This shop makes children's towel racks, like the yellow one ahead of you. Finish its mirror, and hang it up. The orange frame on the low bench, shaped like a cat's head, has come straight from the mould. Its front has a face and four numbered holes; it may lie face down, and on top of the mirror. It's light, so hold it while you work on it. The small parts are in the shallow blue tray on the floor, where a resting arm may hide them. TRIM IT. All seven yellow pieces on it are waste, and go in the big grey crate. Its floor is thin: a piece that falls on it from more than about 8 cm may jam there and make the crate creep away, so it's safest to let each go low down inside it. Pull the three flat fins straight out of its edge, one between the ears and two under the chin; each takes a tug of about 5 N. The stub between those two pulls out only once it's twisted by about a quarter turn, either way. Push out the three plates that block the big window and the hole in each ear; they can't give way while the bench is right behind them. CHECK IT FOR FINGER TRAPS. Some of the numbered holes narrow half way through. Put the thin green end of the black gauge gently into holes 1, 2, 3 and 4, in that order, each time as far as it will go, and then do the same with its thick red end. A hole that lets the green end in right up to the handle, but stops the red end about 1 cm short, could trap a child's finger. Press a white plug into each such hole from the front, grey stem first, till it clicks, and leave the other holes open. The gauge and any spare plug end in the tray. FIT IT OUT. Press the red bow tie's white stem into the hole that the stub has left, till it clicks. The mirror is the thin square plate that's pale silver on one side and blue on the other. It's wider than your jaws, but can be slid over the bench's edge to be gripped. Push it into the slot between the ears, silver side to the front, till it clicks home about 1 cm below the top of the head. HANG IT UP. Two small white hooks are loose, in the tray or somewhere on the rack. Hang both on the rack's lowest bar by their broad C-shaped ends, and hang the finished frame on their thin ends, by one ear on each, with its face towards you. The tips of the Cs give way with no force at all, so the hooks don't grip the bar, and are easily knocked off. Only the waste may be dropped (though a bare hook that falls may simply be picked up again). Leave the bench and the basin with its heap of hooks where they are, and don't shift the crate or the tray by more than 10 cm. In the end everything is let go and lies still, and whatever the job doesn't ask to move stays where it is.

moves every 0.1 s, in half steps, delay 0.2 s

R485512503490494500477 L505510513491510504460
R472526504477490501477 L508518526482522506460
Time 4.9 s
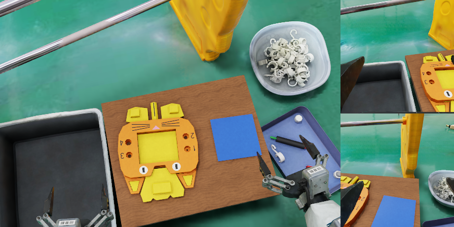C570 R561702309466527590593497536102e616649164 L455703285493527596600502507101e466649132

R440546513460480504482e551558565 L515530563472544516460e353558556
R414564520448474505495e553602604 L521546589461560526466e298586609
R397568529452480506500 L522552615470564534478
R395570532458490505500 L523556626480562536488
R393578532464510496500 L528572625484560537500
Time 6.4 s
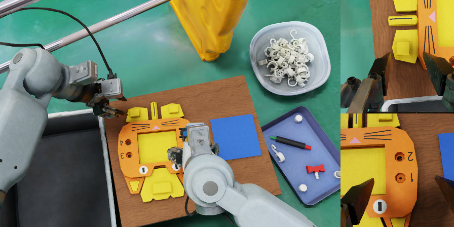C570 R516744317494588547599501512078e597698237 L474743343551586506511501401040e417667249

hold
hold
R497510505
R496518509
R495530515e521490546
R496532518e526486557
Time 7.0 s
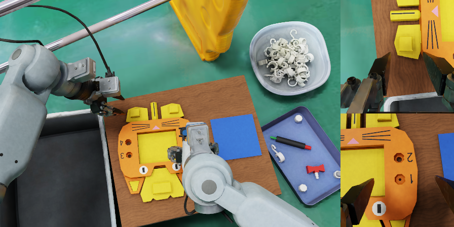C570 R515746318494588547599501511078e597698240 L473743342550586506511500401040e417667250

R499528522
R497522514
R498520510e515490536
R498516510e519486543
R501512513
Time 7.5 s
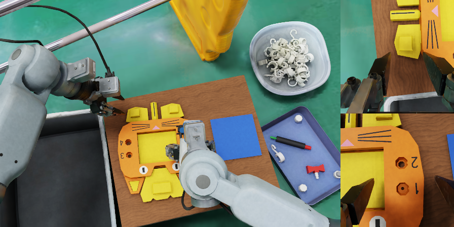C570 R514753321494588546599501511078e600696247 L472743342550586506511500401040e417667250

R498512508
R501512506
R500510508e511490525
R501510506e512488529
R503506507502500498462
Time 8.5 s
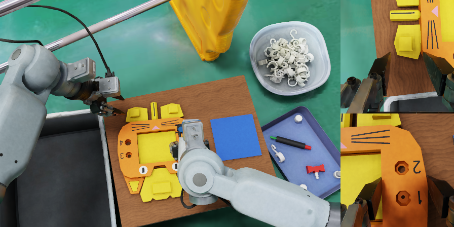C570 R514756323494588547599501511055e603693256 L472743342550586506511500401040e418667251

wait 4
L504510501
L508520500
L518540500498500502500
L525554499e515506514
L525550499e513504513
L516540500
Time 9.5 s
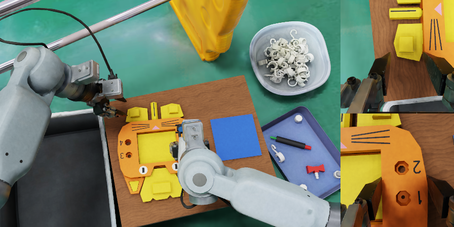C570 R514756323494588547599501511055e603693256 L476750342550586505511500401040e419668252

L511522505
L510514502
L503508503502498500469
L502504500500498500469
L502500500500500500478
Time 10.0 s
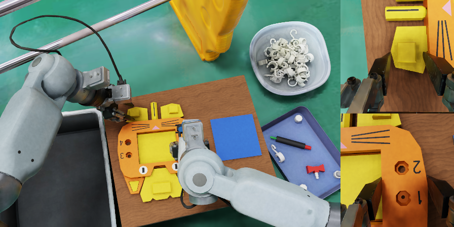C570 R514756323494588547599501511055e603693256 L478755343550587505511500401032e422669253

L502500502500500500487
L500500500500500500487
L500500500500500500487
L502498502
L502496502
L501494506
L500492510e495484513
L500492518500502500490e499482522
L499494524502504500490
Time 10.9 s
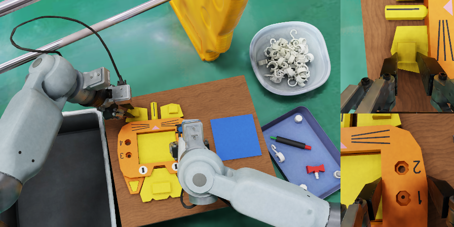C570 R514756324494588547599501511055e603693256 L478756343550587505511499401023e422669254

L495496530
R499502496 L493496531
R497502495 L491494531502500500490
R497502493 L489494530
R501502496 L494496519
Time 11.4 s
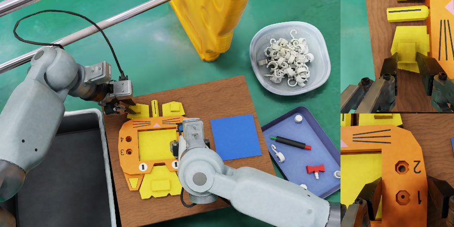C570 R514756324494588548599501510055e603693256 L478755347550586503508499400023e424666259

L497498516
L501498515e504484519
L501498513e500484516
L496500507
hold
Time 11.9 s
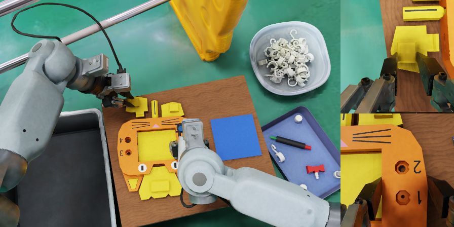C570 R514756324494588548599501510055e603693256 L477755351550586504509499400023e426664262

hold
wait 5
L500490502
L499480504
L477466493500500502490
L455456480499498504490
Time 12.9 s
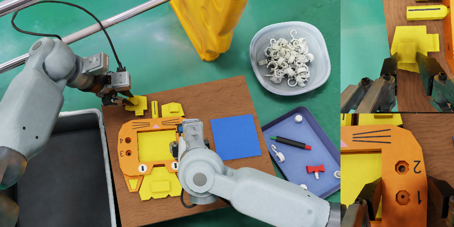C570 R514756324494588547599501511055e603693256 L477753351550586504508499400023e423663261

L415468459500496508490
L392482441500494508490
L377498426498492510490
L376502423498492510490
L386506430498494508490e442468430
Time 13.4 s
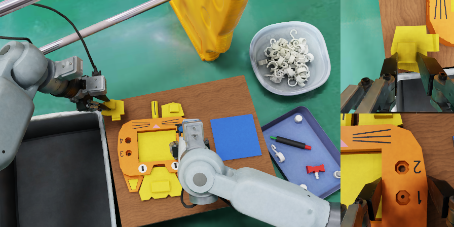C570 R514756324494588547599501511055e603693256 L455747341544589506513500401023e411658251

L392512433498494508490e452468438
L423550448498496508490
L457584464
L490618473498498502490
L492630480495496503490
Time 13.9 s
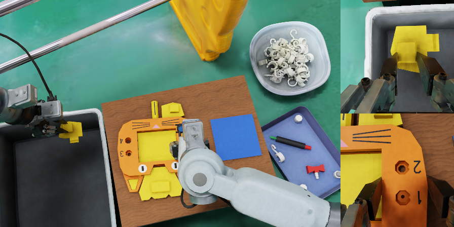C570 R514756324494588547599501511055e603693256 L433755328539592508517501401023e403655239

L498632481
L496628483
L489596483
L489566485497496503490
L489530494499496504516
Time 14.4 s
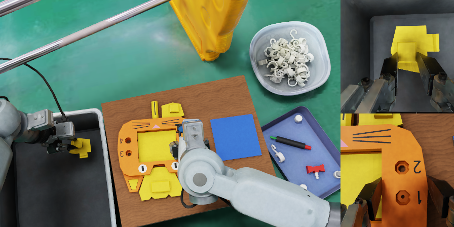C570 R514756324494588547599501511055e603693256 L434784325538592506517500402023e412665244

L495512495500500502516
L498504498500500500514
L498502498500500500505
hold
hold
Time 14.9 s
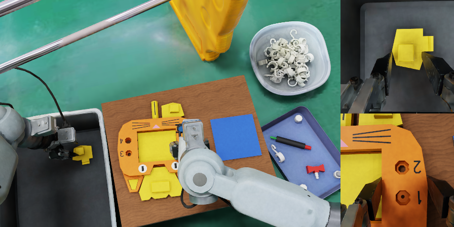C570 R514756324494588547599501511055e603693256 L433788325537593507519500402038e414667245

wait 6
L500480500
L500460500
L502414500
L505378503
L510352510
L514348511
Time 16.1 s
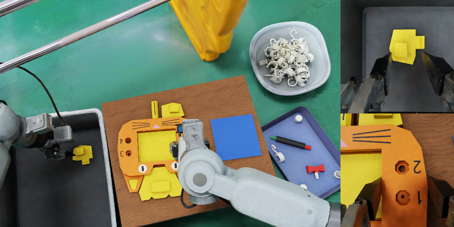C570 R514756324494588547599501511055e603693256 L431774323536593506520499402038e408662240

L541376517503504497500
L562402526503504495500
L605446533502506490500
L627474545502508490500
L645490546501508488500
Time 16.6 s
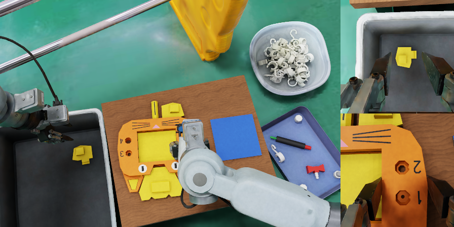C570 R514756324494588547599501511055e603693256 L442747328539592507518500402038e402654238

L642492546501508488500
L635494546503506488500
L635494546502504490500
L632494543500504490500
L629494545500506490500
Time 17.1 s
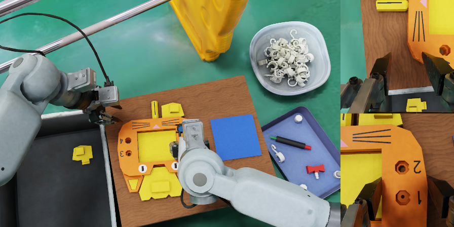C570 R514756324494588547599501511055e603693256 L478745339549587506512500401038e413661251

L591498534502504492500
L558498523e540514525
L520502511
L511500505
L498502500
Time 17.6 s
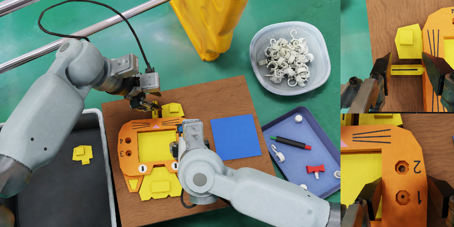C570 R514756324494588547599501511055e603693256 L499744347554584505509501400038e424665260

hold
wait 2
L507508497
L513518499
L525534497
L531546497
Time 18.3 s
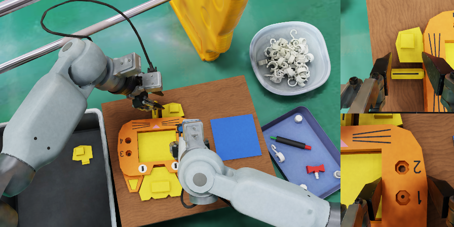C570 R514756324494588547599501511055e603693256 L500746347554584505509500400038e426666261

L530546494
L523538497
L514524501
L508514500
L502506500498500500471
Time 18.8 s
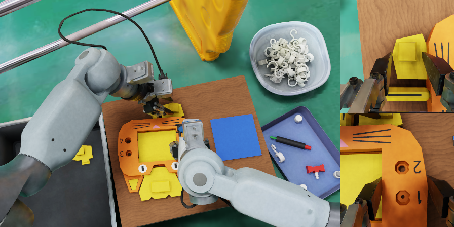C570 R514756324494588547599501511055e603693256 L506754346554584505509500400038e431669262

L502504500498502500471
L502502498500502500479
L502500500500500500487
L502500500500500500487
L502500500500500500487
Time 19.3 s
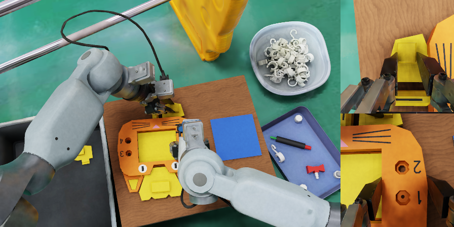C570 R514756324494588547599501511055e603693256 L506755346554584504509499400023e432669263

L502498502
L502496502
L501494504
L500492508
L500494516
L499494522
L498494526
R497500497 L495494530
R495500493 L493494531
R494502490 L491494533
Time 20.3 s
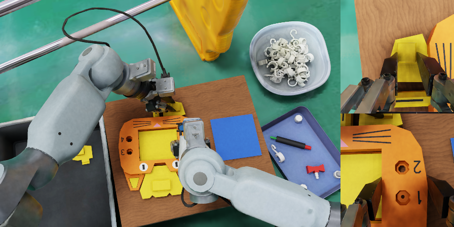C570 R515756325495587548599500510055e603693256 L507755347555584502507497400023e434669265

R492502488 L489494532506496501490
R493502492 L493494523
R497500497 L500498510
R497500497 L501498506
R497500497 L502498502
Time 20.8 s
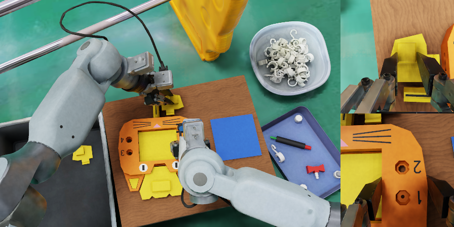C570 R515756324495588548599500510055e603693256 L506755353554584505509499400023e436667267

R497500497 L502498502
R497500497 L502498502
R497500497 L502498502
R497500497 L502498502
L502498502
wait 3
L499492504
L499486506
L486470497
L472456488
L434464467499498504490
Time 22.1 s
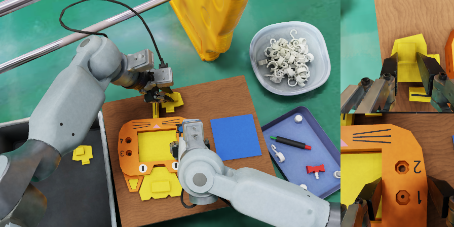C570 R514756324495588547599500511055e603693256 L505752353554584505509500400023e433666266

L411478450499498506490
L394494434498496508490
L391500427498496508490
L391498427499498506490
L389498428499498506490
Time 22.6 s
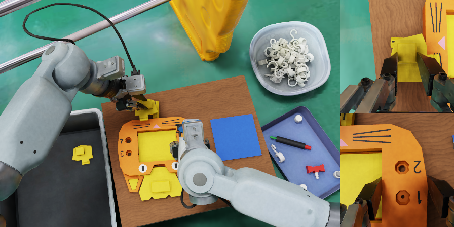C570 R514756324495588547599500511055e603693256 L482747342549587506512500401023e417663254

L389500428498496508490
L389500426496496507490
L391500429497498505490
L386500430499498506490
L400516435498496508490
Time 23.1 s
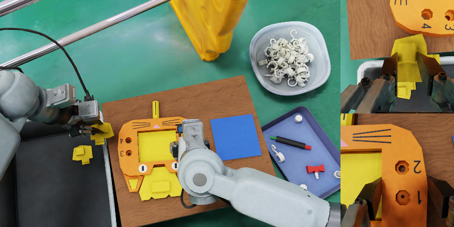C570 R514756324495588547599500511055e603693256 L453747325544590506515500401023e402656236

L415530440499496506490
L456566458499498504490
L476596470
L500618473496498501490
L499626475
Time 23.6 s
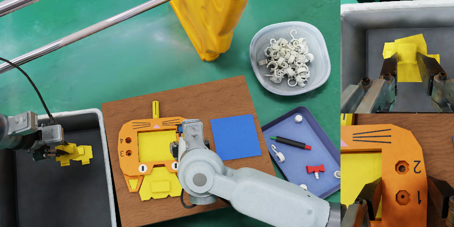C570 R514756324495588547599500511055e603693256 L435758315539592508517501401023e398654226

L499622477495498503490
L498616479
L498586483e535544510
L495558485e526532502
L493526492500496502516
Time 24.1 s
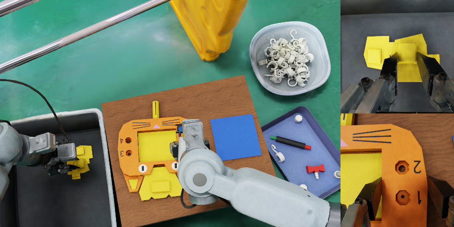C570 R514756324495588547599500511055e603693256 L437785311538592506517500401023e405664230

L495508497500498502516
L501500496500500500514
L500500498500500500505
hold
hold
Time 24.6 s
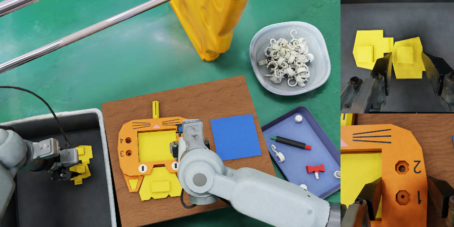C570 R514756324495588547599500511055e603693256 L436788310537593507518500402038e408667230

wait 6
L498484500
L500466500
L502424500
L506392501
L505370507
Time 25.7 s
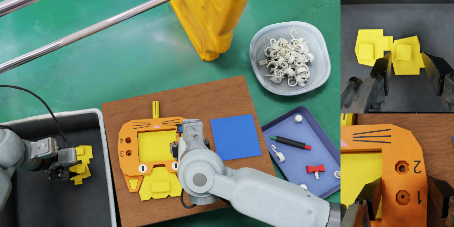C570 R514756324495588547599500511055e603693256 L435782309537593506519499402038e404663228

L508364508
L522374503502502498510
L535388498503504497510
L574428480503508495507e490488471
L601460467506508493500e499504469
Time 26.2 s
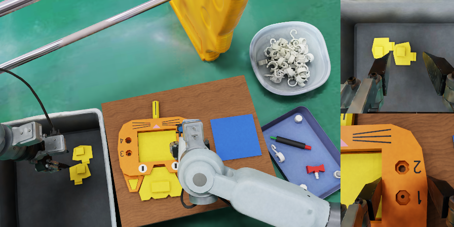C570 R514756324495588547599500511055e603693256 L437751309538592507519499402046e396653220

L627484452504508491500
L630490449504508491500
L634492450506510491500
L635494446504510491500
L631494447504510491500
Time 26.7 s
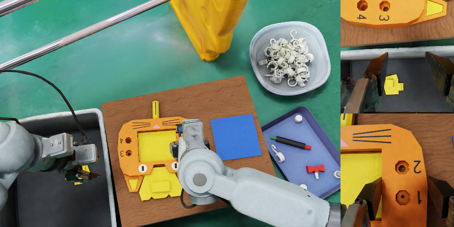C570 R514756324495588547599500511055e603693256 L464746300543590509514504401047e396654215

L623494451504508491500
L592494463502506492500
L561496473501506494500e516526493
L525500489e510516494
L512500492
